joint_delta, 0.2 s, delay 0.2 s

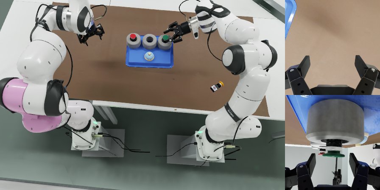R joints -3 32 16 -98 60 109 53, 593 -75 108, -21 87 -46, -97 -25 -4, 64. L joints 1 -23 -11 -134 -4 112 142, 434 357 212, 0 0 -100, -56 83 0, 84. Camera -214 19 1117, 35 2 -94, 9 -100 1

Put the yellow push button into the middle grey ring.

R462380476407446433493499 L500500500500500500500501
